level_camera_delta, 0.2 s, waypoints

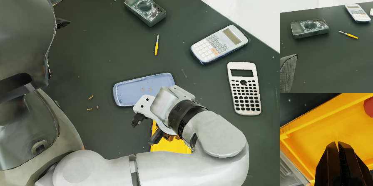R 67 669 250, -1 100 -1, 57 1 82, 1. L -191 544 533, 91 28 31, 35 -8 -93, 82. Camera 695, 0 88 48, 100 0 0

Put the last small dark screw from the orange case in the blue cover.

R499494499499499501499 L500500500500500500500
